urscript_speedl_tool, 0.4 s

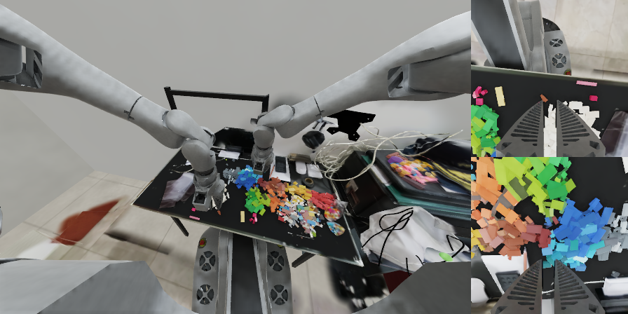R 133 537 493, 11 94 31, -95 1 32, 21. L -96 543 285, 1 100 1, -99 1 12, 22. Base. Camera 597, -1 67 75, 100 1 0

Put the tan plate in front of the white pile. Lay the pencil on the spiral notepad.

speedl(in_tool([-0.035, -0.068, 0.019, 0.06, -0.04, 0.13]), a=5) # right
rq_move(208) # right
speedl(in_tool([0.011, -0.137, 0.004, 0.00, 0.01, -0.10]), a=5) # left
rq_move(208) # left
set_base([0.000, 0.000, 0.000])
